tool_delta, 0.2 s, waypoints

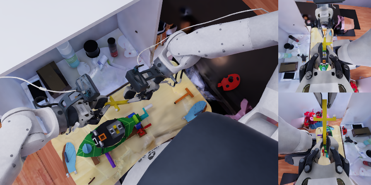R -36 746 206, -71 44 -54, -55 12 83, 9. L -99 683 174, 73 55 41, 55 -12 -83, 10. Camera 1150, 0 95 30, 100 0 0

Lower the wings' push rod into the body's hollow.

R499500499500501500513 L500500500500500500490
